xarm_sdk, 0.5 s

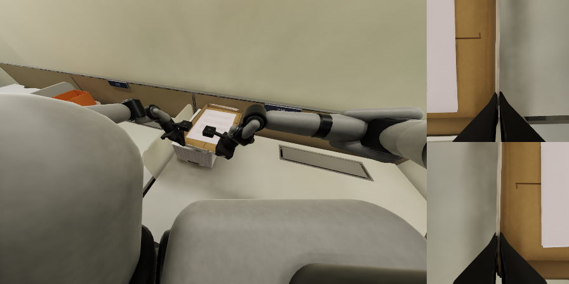R 392 41 224, 16 42 -89, 94 -33 1, 3. L 452 206 224, -16 -43 -89, -94 35 0, 3. Base. Camera 63 62 642, 69 0 -72, 0 -100 0
right.set_servo_cartesian([392.3, 41.3, 224.3, 179.5, -26.9, 70.7])
right.set_gripper_position(27)
left.set_servo_cartesian([451.6, 205.6, 224.1, 179.9, -27.1, -110.2])
left.set_gripper_position(27)
base.move(0.0, 0.0, 0.0)

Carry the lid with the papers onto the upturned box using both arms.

right.set_servo_cartesian([394.3, 41.3, 224.7, 179.4, -26.8, 70.6])
right.set_gripper_position(0)
left.set_servo_cartesian([452.6, 206.6, 224.3, 179.9, -27.1, -110.2])
left.set_gripper_position(0)
base.move(1.5, 3.9, 0.8)
